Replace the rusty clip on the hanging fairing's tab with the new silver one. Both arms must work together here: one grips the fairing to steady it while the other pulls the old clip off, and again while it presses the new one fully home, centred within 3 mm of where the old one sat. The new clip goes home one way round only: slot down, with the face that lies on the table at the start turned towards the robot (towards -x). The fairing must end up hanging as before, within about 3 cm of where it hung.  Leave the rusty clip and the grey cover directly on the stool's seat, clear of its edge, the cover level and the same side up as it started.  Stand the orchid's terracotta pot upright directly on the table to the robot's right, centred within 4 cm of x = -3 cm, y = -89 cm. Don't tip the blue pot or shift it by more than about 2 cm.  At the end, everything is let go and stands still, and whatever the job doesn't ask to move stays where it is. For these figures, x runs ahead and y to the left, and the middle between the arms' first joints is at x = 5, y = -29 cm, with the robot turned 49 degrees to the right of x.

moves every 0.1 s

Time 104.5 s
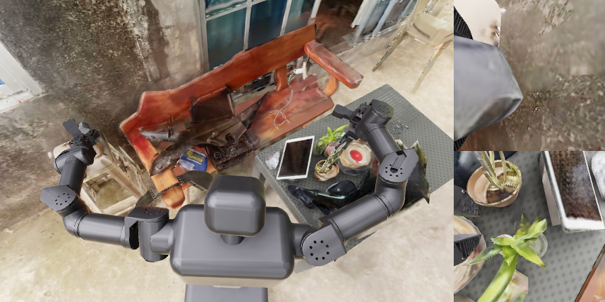C561 R638768410490599496549508587021e628689330 L327787430454561565582500558090e381719315

L495527494e505517502
L496529493
L497522495
L498517495
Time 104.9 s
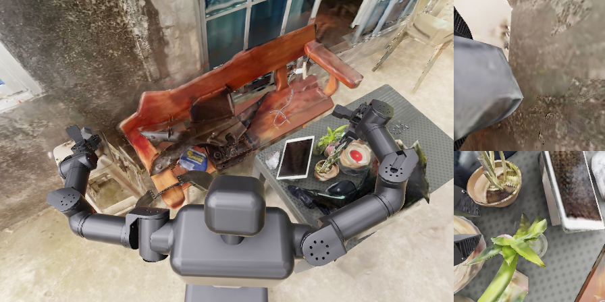C561 R638768410490599496549508587021e628689330 L326796429455561564582500558090e382724315

L498509497
L499505498
L499502499
L499502499
L499502499
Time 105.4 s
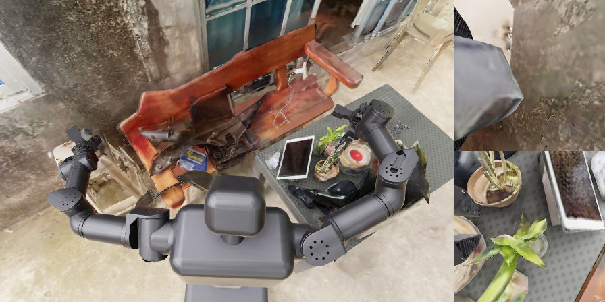C561 R638768410490599496549508587021e628689330 L325797428454562564582500558090e383725316

hold
hold
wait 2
L500502500
L500503500
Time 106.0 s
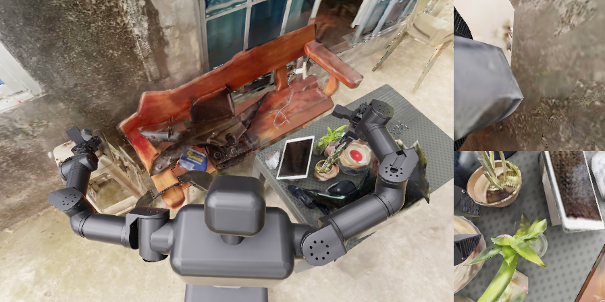C561 R638768410490599496549508587021e628689330 L325798428454562564582500558090e383725316

L500503500
L500503500
L500503500
L500503500
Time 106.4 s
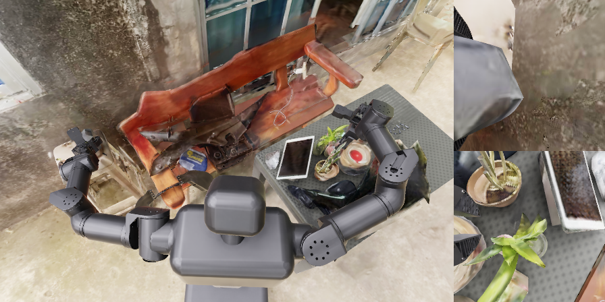C561 R638768410490599496549508587021e628689330 L325799428454561564582500558090e383726316

L500503499
L500500500
hold
hold
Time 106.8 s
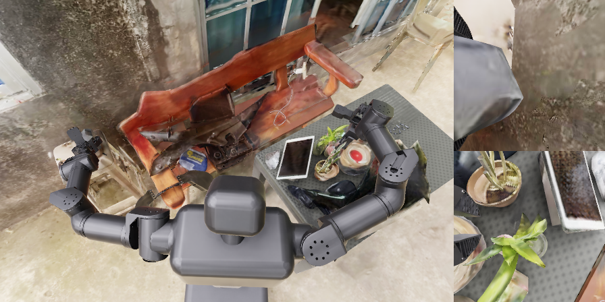C561 R638768410490599496549508587021e628689330 L325799428454561564582500558090e383726316

hold
hold
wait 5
L500500500500500500514
hold
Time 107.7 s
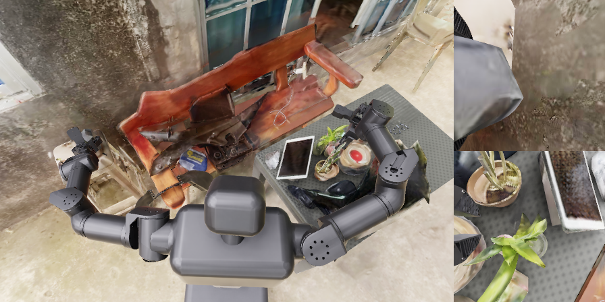C561 R638768410490599496549508587022e628689330 L325799428454562564582500558091e383726316

hold
hold
hold
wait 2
L504491494
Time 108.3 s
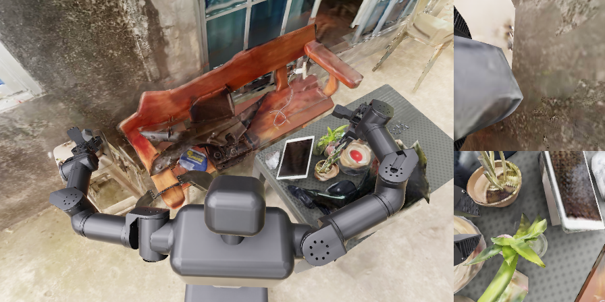C561 R638768410490599496549508587022e628689330 L326798428454562564581500558095e383725315

L508482488
L511476486
L514477485
L514472485
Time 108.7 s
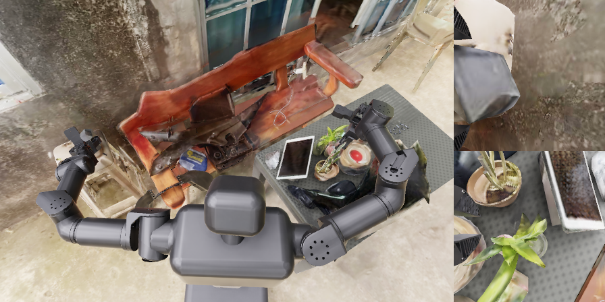C561 R638768410490599496549508587022e628689330 L329788422454561564581500559095e378714307

L514468485
L514460485498500499500
L515456484497500498500
L511459490
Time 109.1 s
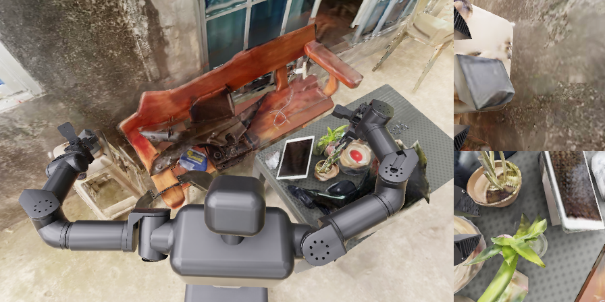C561 R638768410490599496549508587022e628689330 L333772415454564562581500559095e377699300

L509469493499500499500
L507487496
L503493501e501491500
L502500500e501494502
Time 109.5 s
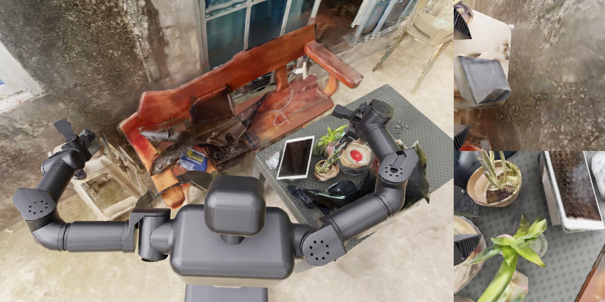C561 R638768410490599496549508587022e628689330 L335766414455565561580500560095e377693298

hold
L502501500
L502500501
hold
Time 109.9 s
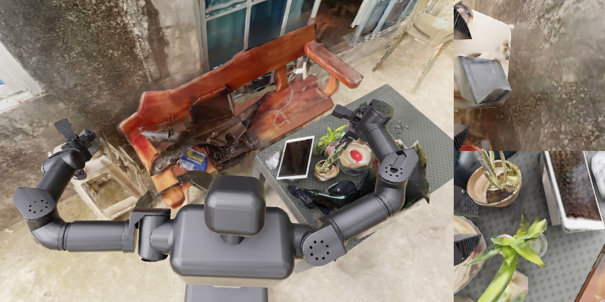C561 R638768410490599496549508587022e628689330 L335766414455565561580500559095e377693298

hold
hold
hold
hold
